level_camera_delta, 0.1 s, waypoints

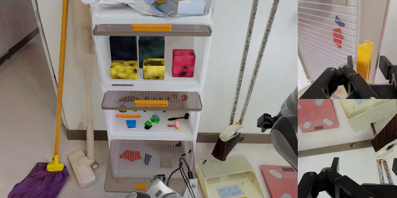R 426 540 595, 14 87 48, -96 0 27, 89. L 17 790 558, -24 61 75, -5 76 -64, 50. Camera 947, 0 56 83, 100 0 0

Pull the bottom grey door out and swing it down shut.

R500500499501500499501 L512558508493500495499
